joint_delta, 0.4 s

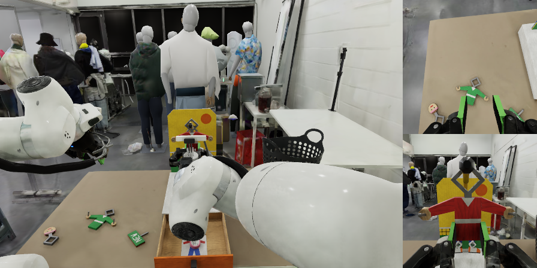R joints -29 -48 81 -133 -89 144 145, 439 28 295, 99 3 14, 3 -100 0, 38. L joints 14 -54 -23 -157 -23 139 8, 414 346 268, 59 3 -81, 2 -100 -2, 37. Camera -309 -14 611, 94 1 -34, 1 -100 -2

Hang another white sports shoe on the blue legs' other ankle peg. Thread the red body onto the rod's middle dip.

R414504536545460521536462 L500500500500500500500499
